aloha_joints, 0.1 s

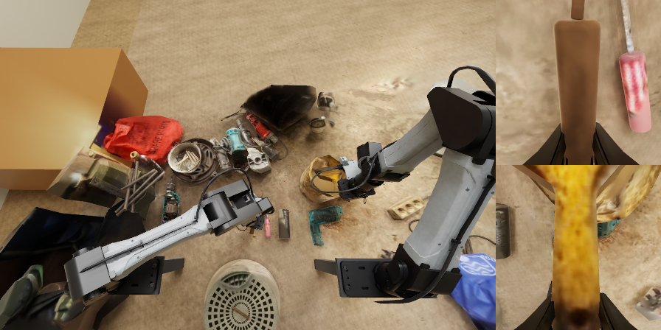R joints -7 138 42 5 0 -16, 245 -340 307, -1 -1 -100, 16 -99 0, 28. L joints -60 195 106 7 4 -45, 176 -21 68, 1 -16 -99, -26 -95 16, 18. Camera 55 2 1059, 37 1 -93, 1 -100 0
[-1.051, 3.402, 1.850, 0.129, 0.076, -0.794, 0.18, -0.119, 2.400, 0.725, 0.094, 0.005, -0.276, 0.29]

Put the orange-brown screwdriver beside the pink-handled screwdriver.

[-1.086, 3.528, 2.044, 0.056, 0.079, -1.095, 0.05, -0.119, 2.400, 0.725, 0.094, 0.005, -0.276, 0.18]
